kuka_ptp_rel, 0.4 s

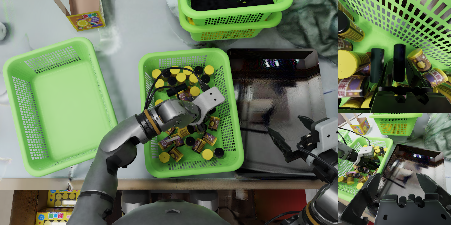R joints 3 -42 -50 -37 6 76 78, 229 -277 170, 73 33 -60, 36 -93 -8, 82. L joints -68 6 -57 29 -65 63 6, 288 -110 16, 18 -47 -86, -83 -54 12, 23. Camera 145 9 708, 21 -1 -98, 0 -100 1

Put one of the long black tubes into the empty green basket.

L: PTP_REL {A1 -5.02, A2 3.26, A3 9.18, A4 -6.39, A5 -9.21, A6 12.11, A7 7.23}
L: GRIP(0.0)
